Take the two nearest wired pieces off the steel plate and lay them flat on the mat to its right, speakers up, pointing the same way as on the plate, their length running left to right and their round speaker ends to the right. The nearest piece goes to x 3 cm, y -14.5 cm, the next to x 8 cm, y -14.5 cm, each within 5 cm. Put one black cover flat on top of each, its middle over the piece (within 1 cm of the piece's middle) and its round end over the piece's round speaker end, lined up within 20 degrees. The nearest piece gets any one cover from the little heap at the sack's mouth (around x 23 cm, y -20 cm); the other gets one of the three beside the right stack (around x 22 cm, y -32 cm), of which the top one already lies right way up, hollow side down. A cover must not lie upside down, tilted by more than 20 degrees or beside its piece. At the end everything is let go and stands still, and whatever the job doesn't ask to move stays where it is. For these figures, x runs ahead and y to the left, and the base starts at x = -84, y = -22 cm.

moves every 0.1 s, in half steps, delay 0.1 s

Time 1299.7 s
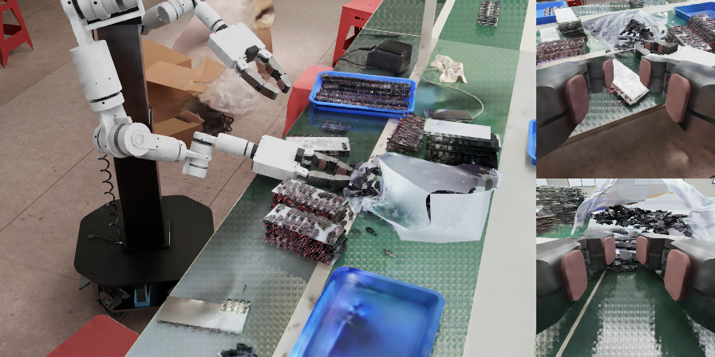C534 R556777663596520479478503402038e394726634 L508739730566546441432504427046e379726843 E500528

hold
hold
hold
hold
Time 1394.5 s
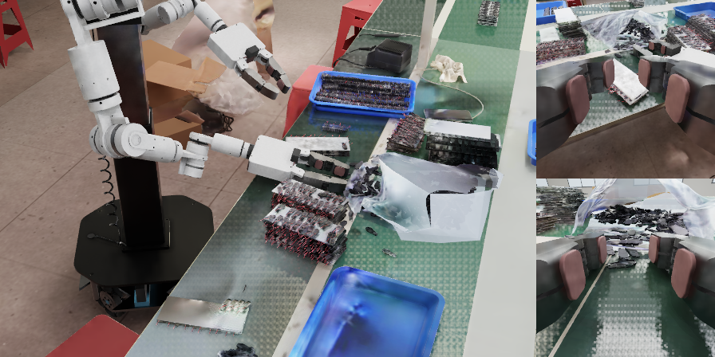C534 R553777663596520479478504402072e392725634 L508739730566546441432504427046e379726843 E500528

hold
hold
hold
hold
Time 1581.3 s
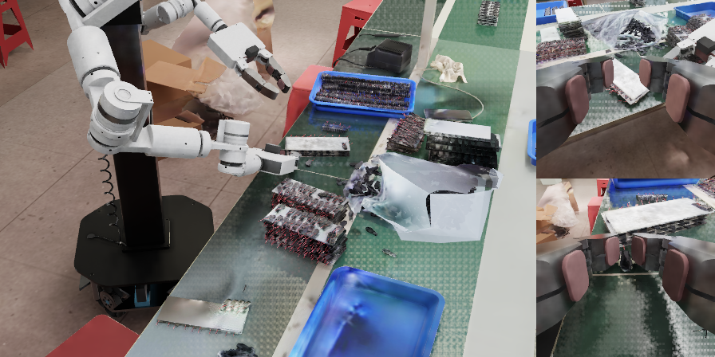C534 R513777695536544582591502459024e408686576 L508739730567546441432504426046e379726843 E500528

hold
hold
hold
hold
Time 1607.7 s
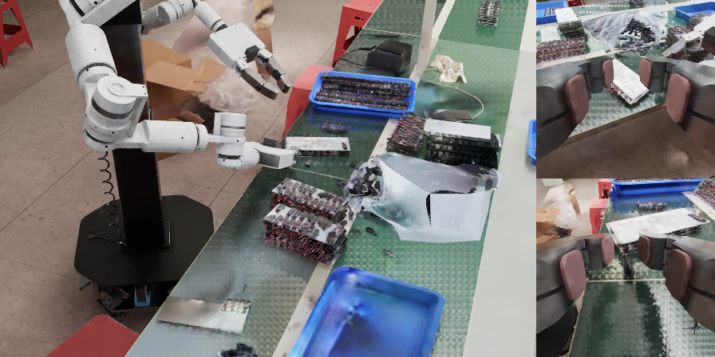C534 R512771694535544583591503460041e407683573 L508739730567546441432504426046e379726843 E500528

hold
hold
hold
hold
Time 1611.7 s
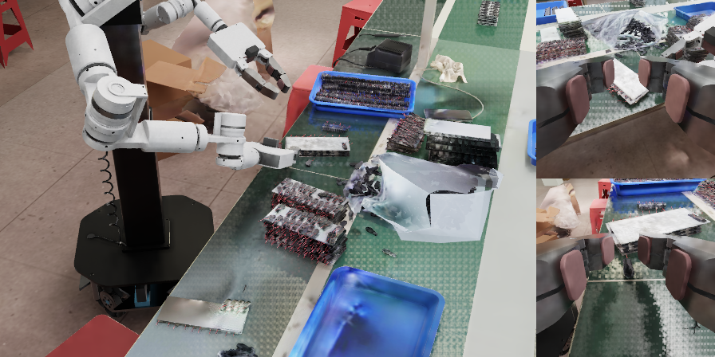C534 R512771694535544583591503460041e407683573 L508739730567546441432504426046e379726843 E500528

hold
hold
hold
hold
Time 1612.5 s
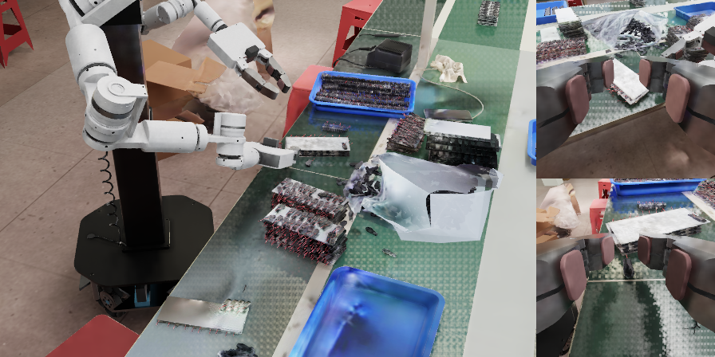C534 R512771694535544583591503460041e407683573 L508739730567546441432504426047e379726843 E500528

hold
hold
hold
hold
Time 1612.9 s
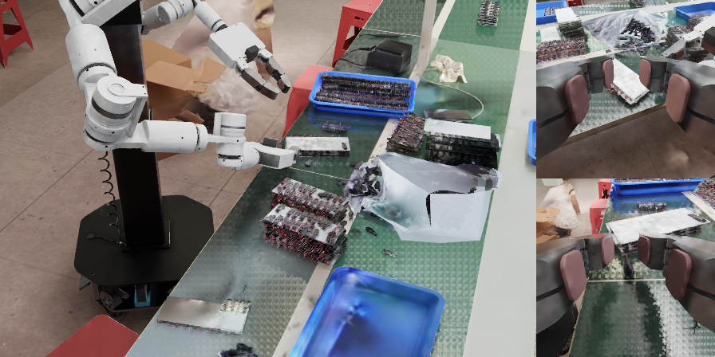C534 R512771694535544583591503460041e407683573 L508739730567546441432504426047e379726843 E500528

hold
hold
hold
hold
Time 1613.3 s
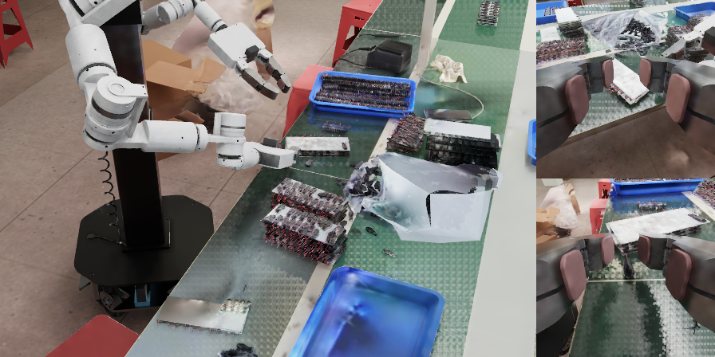C534 R512771694535544583591503460041e407683573 L508739730567546441432504426048e379726843 E500528

hold
hold
hold
hold
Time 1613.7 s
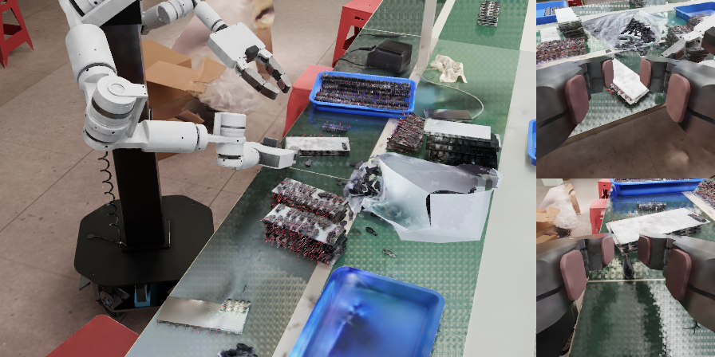C534 R512771694535544583591503460041e407683573 L508739730567546441432504426048e379726843 E500528

hold
hold
hold
hold
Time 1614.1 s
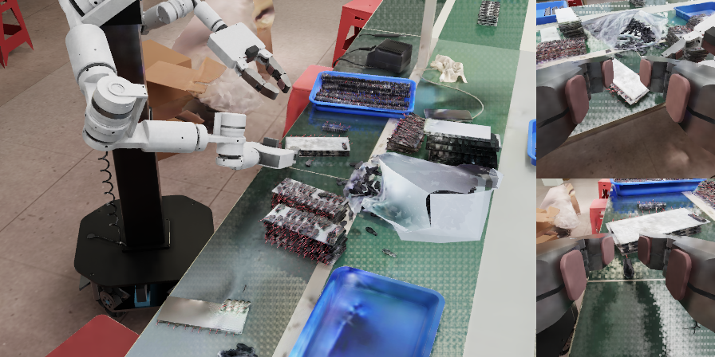C534 R512771694535544583591503460041e407683573 L508739730567546441432504426048e379726843 E500528

hold
hold
hold
hold
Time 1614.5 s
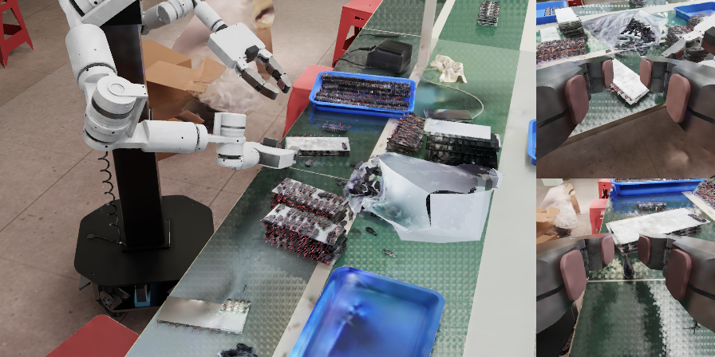C534 R512771694535544583591503460041e407683573 L508739730567546441432504426048e379726843 E500528

hold
hold
hold
hold
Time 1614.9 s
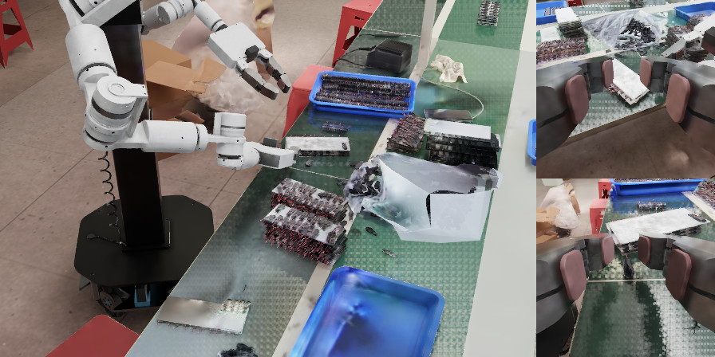C534 R512771694535544583591503460041e407683573 L508739730567546441432504426047e379726843 E500528

hold
hold
hold
hold
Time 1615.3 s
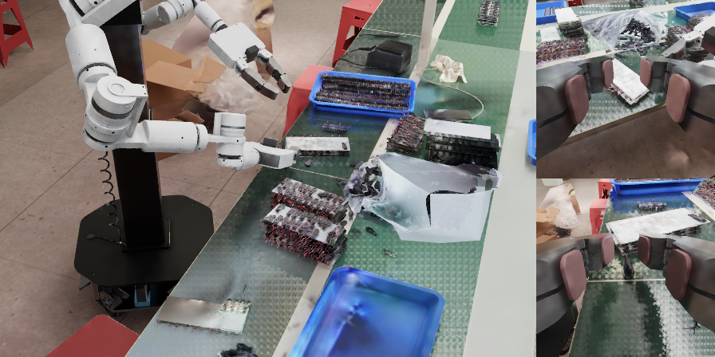C534 R512771694535544583591503460041e407683573 L508739730567546441432504426047e379726843 E500528

hold
hold
hold
hold
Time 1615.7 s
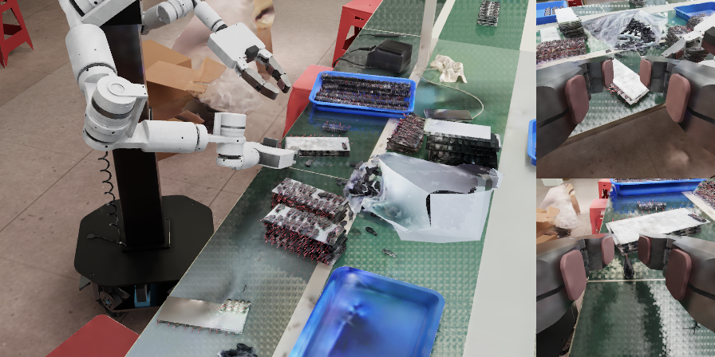C534 R512771694535544583591503460041e407683573 L508739730567546441432504426047e379726843 E500528

hold
hold
hold
hold
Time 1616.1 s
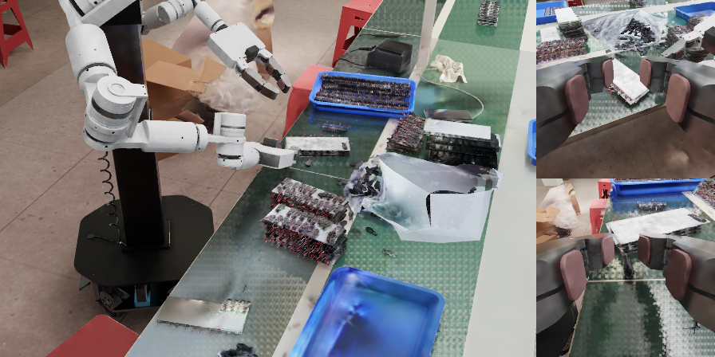C534 R512771694535544583591503460041e407683573 L508739730567546441432504426046e379726843 E500528

hold
hold
hold
hold
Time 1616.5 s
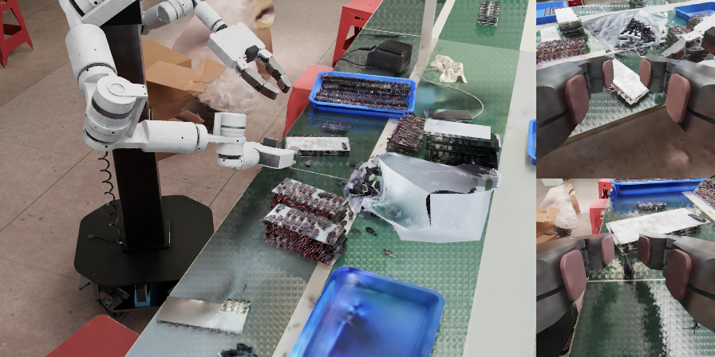C534 R512771694535544583591503460041e407683573 L508739730567546441432504426046e379726843 E500528

hold
hold
hold
hold
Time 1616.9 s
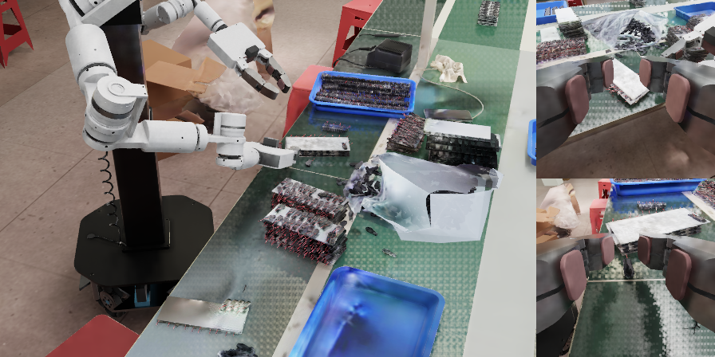C534 R512771694535544583591503460041e407683573 L508739730567546441432504426046e379726843 E500528

hold
hold
hold
hold
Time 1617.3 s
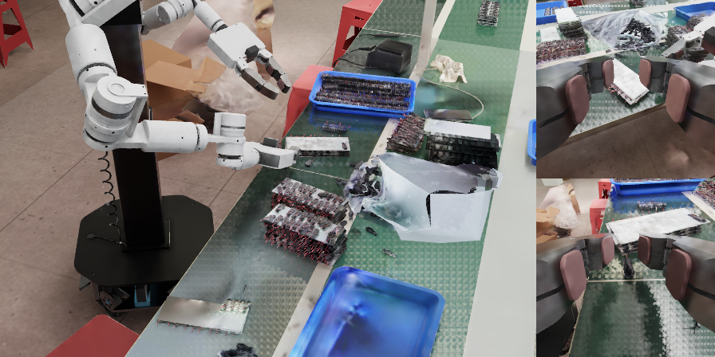C534 R512771694535544583591503460041e407683573 L508739730567546441432504426045e379726843 E500528

hold
hold
hold
hold
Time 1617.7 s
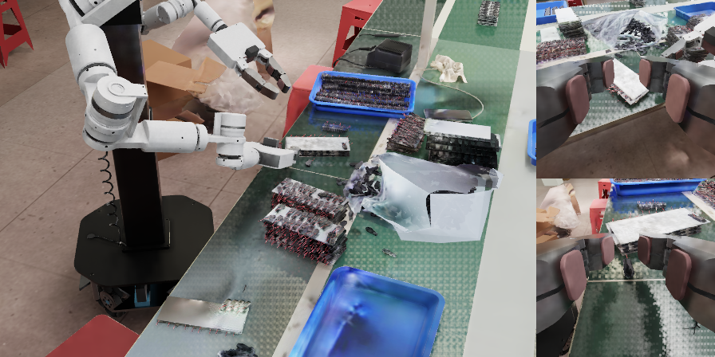C534 R512771694535544583591503460041e407683573 L508739730567546441432504426045e379726843 E500528

hold
hold
hold
hold
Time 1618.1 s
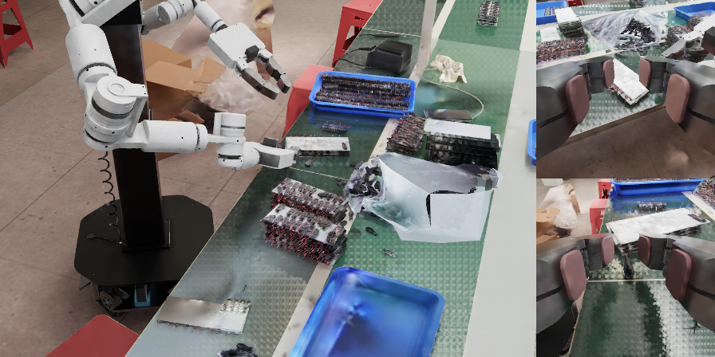C534 R512771694535544583591503460041e407683573 L508739730567546441432504426045e379726843 E500528

hold
hold
hold
hold
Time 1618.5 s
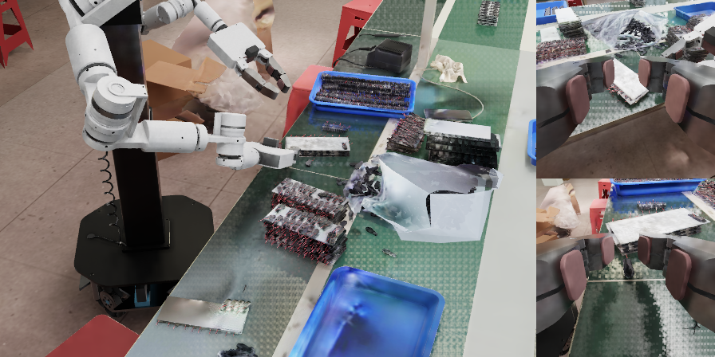C534 R512771694535544583591503460041e407683573 L508739730567546441432504426045e379726843 E500528

hold
hold
hold
hold
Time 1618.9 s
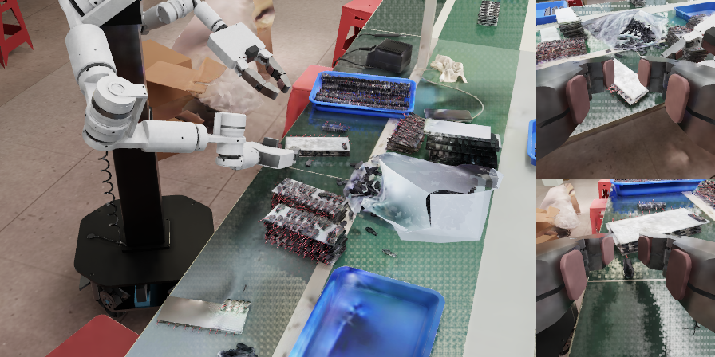C534 R512771694535544583591503460041e407683573 L508739730567546441432504426045e379726843 E500528

hold
hold
hold
hold
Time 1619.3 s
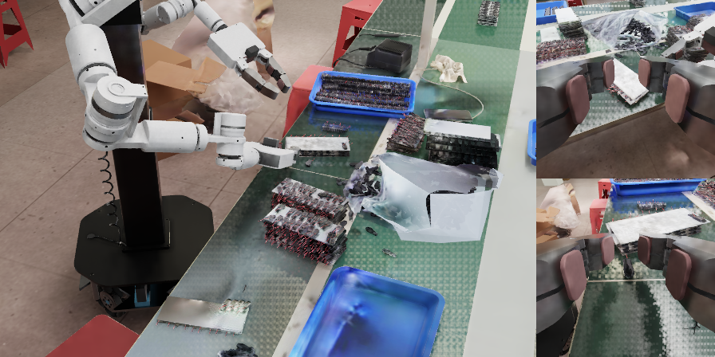C534 R512771694535544583591503460041e407683573 L508739730567546441432504426045e379726843 E500528

hold
R501492492504514499500
R502484482509526495500
R492494485506518499500
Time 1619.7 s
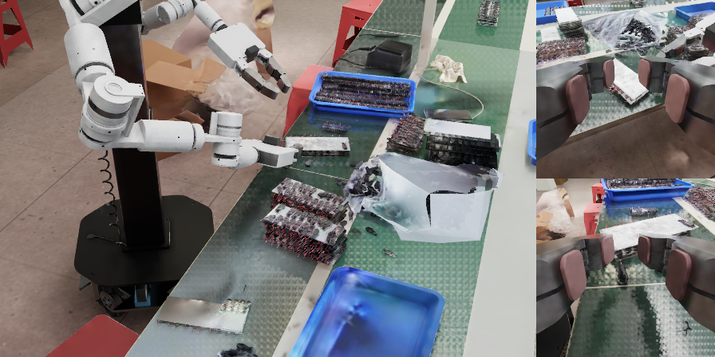C534 R514768693542541581588501453041e404682573 L508739730567546441433504426046e379726843 E500528

R490500487506520499500
R498496486509530495500
R492502487509534495500
R489502491509536495500
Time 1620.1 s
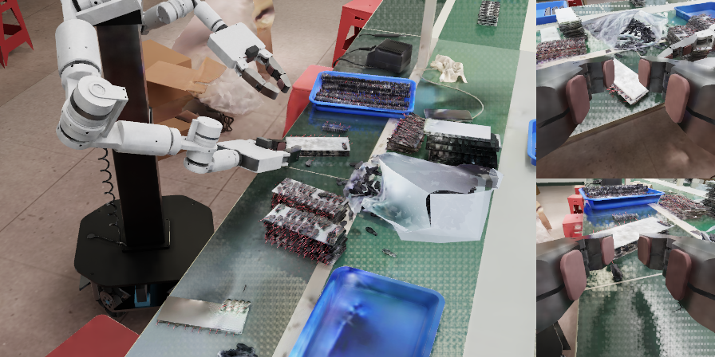C534 R514767688559535573578501437041e392681572 L508739730567546441432504426046e379726843 E500528

R492504483508536497493
R495506477508534497493
R496506483506522499500
R496504485506524499500
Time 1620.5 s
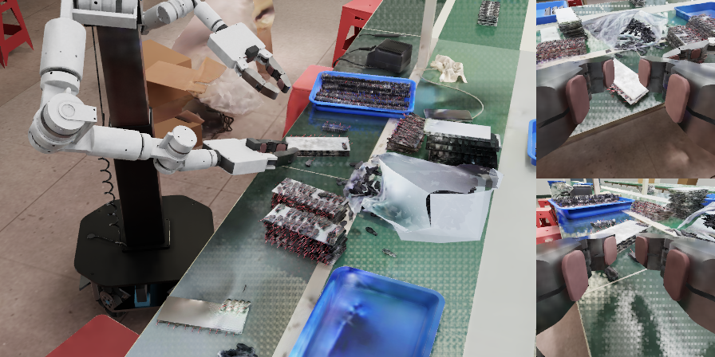C534 R514767685576529558561502420034e372690582 L508739730566546441432504426046e379726843 E500528

R500498482505532495500
R497504479506536497494
R499506476504536497492
R501504474502536496500
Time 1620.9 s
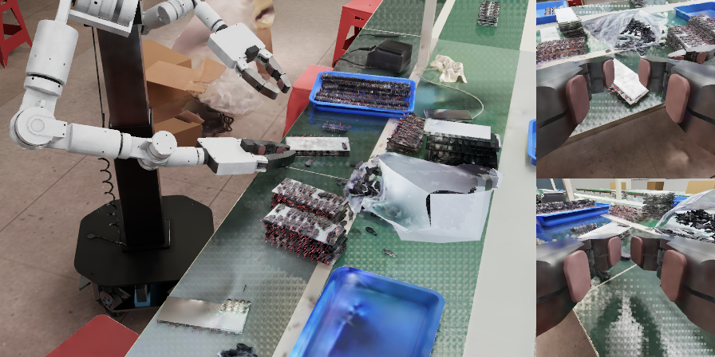C534 R514767680588524541541502409025e354699602 L508739730566546441432504426046e379726843 E500528

R501506476504538499500
R501508474504538501492
R501508476504536501494e456510670
R502504486502522500500
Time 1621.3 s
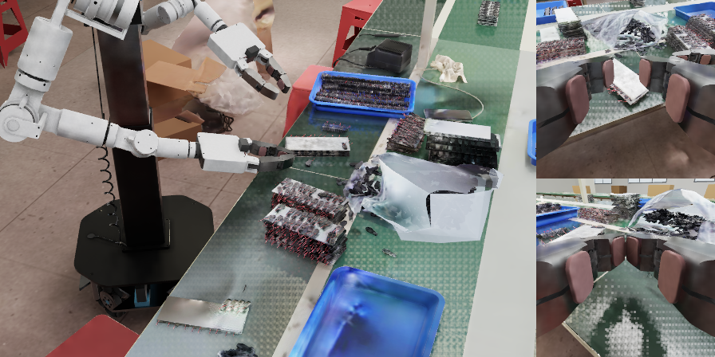C534 R515767674596522516516502401019e339705634 L508739730566546441432504427047e379726843 E500528

R503504488504520501500
R508502483500526500500
R505504489502524500500
R503508492504520502493
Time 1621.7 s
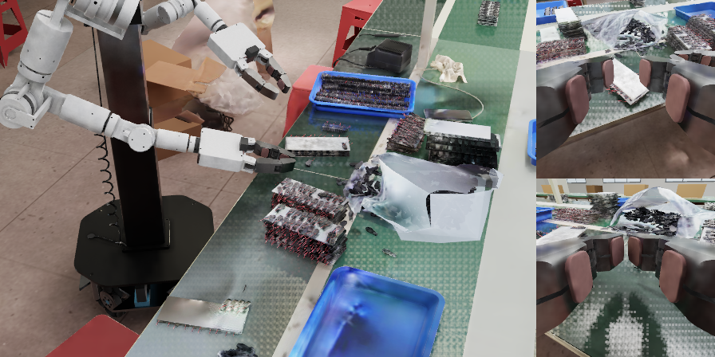C534 R516768671597523500499502400019e336704660 L508739730566546441432504426047e379726843 E500528

R502510488502520502494
R499508490502520500500
R499510490502518502500
R501510494502518502500e522486567
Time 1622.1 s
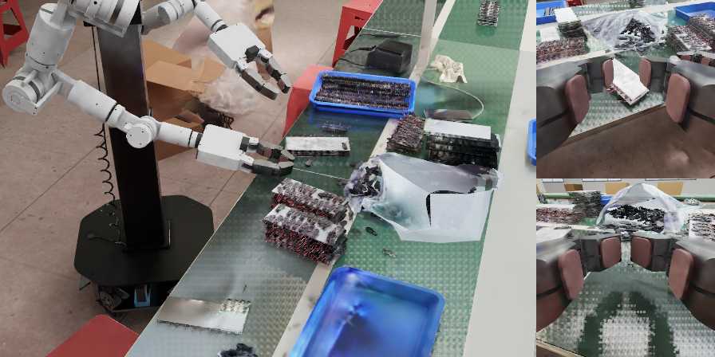C534 R516770669596523488487502401013e338701679 L508739730566546441432504426047e379726843 E500528

R501508494502518502500e526486564
R501510496504516502506
R501506496502516500500
R500506498502512500500
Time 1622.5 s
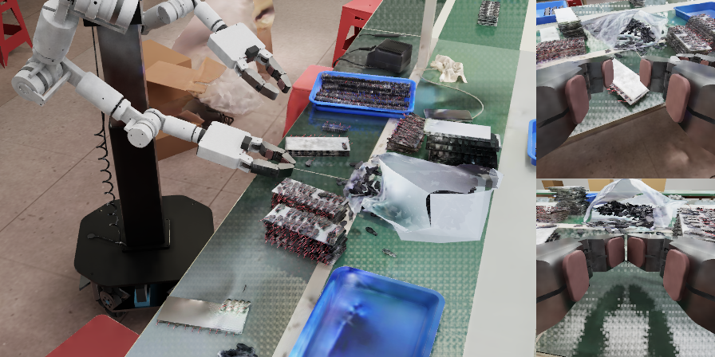C534 R516772667593525474473502404012e343699692 L508739730566546441432504426048e379726843 E500528

R502508502502506500506
R502506500500504500500
R502506500502504502500
R502504500502504502505
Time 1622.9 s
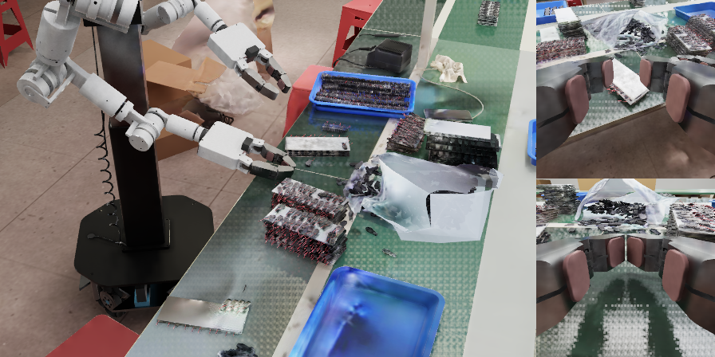C534 R516773666592525470468502405013e345700693 L508739730566546441432504426048e379726843 E500528

R502504500500504500500
R500506502500504500500
R500504502
R502504500502504500500
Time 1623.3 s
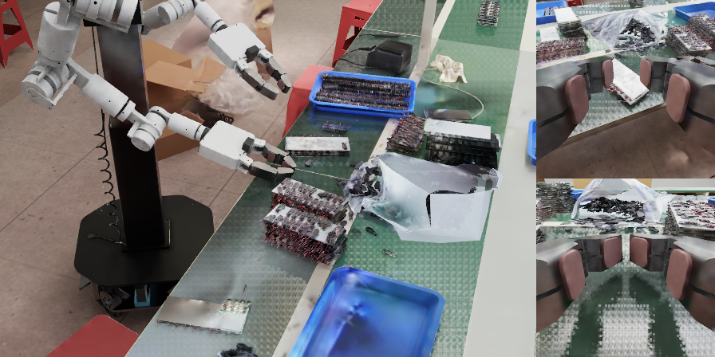C534 R516774666591526467465502406012e347700693 L508739730566546441432504426048e379726843 E500528

R500504498
R502504502500504500500
R500506500
R502506502502504500500
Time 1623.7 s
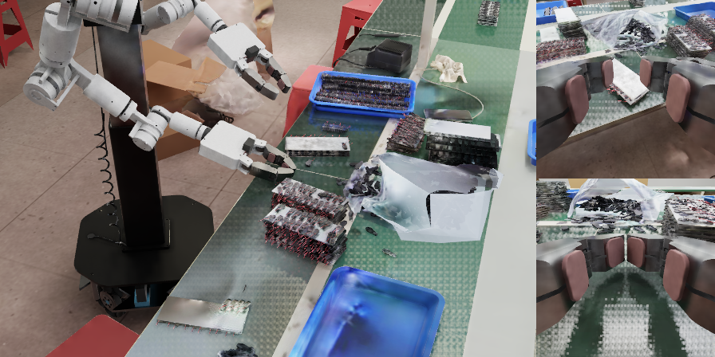C534 R516775665590527465463502407012e348701694 L508739730566546441432504426048e379726843 E500528

R502504500
R502502502500502502500
hold
Re502508488
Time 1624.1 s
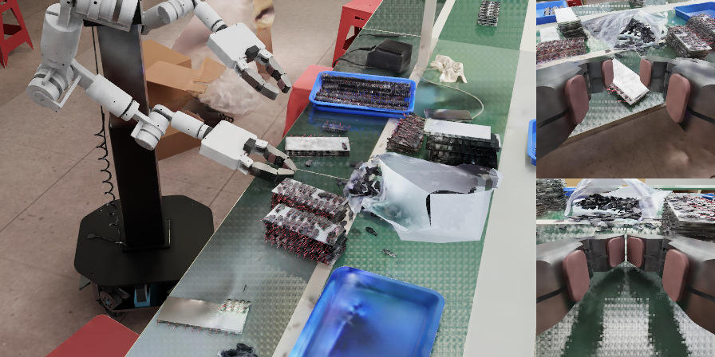C534 R516776665589528463461502408013e349702694 L508739730566546441432504426048e379726843 E500528

Re502508488
hold
hold
hold
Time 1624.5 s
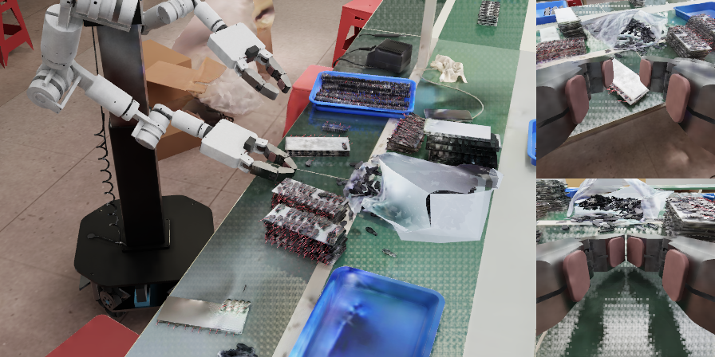C534 R516776667589528463461503408013e349702693 L508739730566546441432504426047e379726843 E500528

hold
hold
hold
hold
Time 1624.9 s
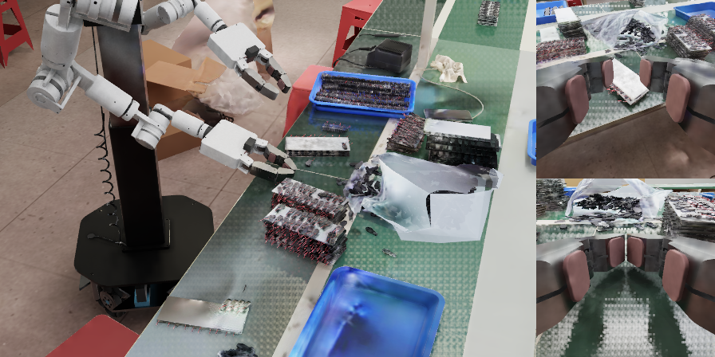C534 R516776666588528463460503408013e349703693 L508739730566546441432504426047e379726843 E500528

hold
hold
hold
hold
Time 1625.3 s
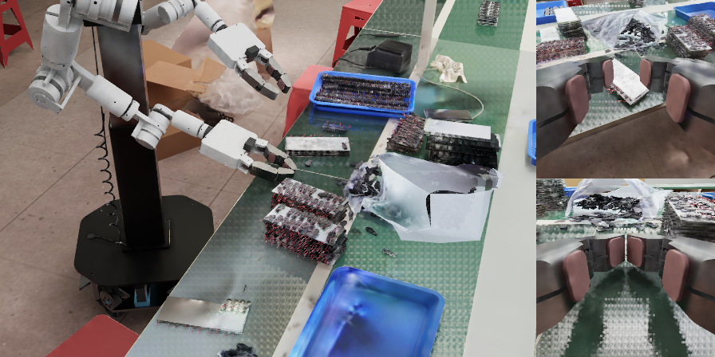C534 R516776666588528463460503408013e349703693 L508739730566546441432504426046e379726843 E500528

hold
hold
hold
hold
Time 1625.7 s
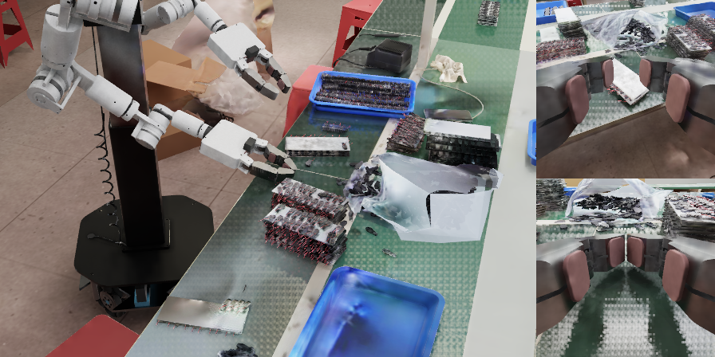C534 R516776666588528463460503408013e349703693 L508739730566546441432504426047e379726843 E500528

hold
hold
hold
hold
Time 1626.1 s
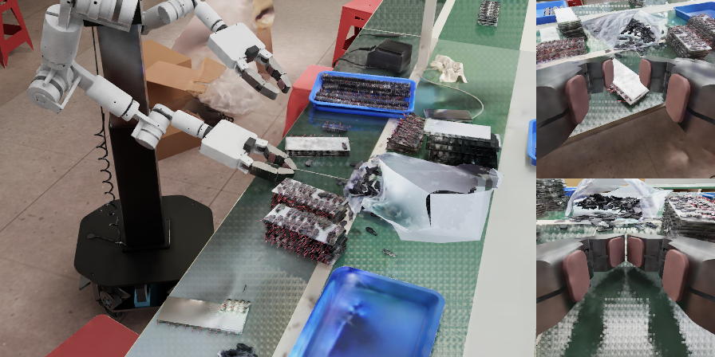C534 R516776666588528463460503408013e349703693 L508739730566546441432504426046e379726843 E500528

hold
hold
hold
hold
